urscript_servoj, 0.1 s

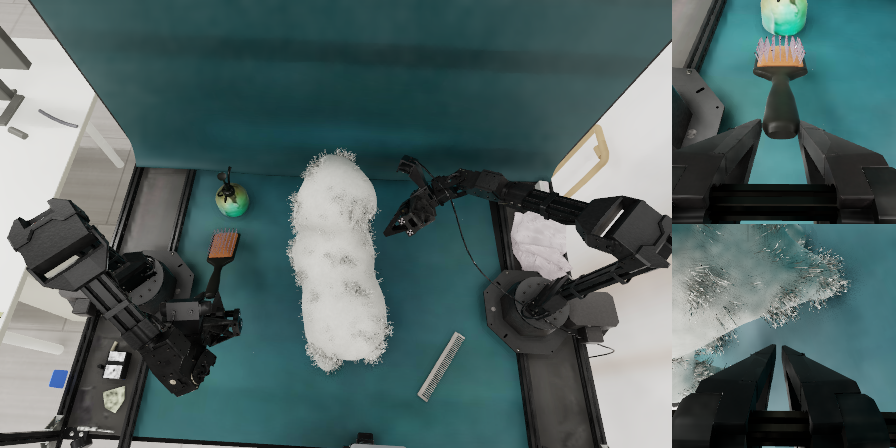R joints -44 -3 37 62 52 -47, 138 -107 159, -29 70 -65, 71 -29 -64, 0. L joints -47 3 38 33 101 -152, -38 277 148, 87 8 -49, 10 -100 0, 22. Camera -256 8 1010, 43 1 -90, 5 -100 2
servoj([-0.7614, -0.0527, 0.6389, 1.0820, 0.9004, -0.8239]) # right
rq_move(255) # right
servoj([-0.8156, 0.0490, 0.6670, 0.5754, 1.7670, -2.6511]) # left
rq_move(154) # left

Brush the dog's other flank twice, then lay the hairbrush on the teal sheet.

servoj([-0.8305, 0.1385, 0.6742, 0.5491, 1.6849, -2.7135]) # left
rq_move(255) # left
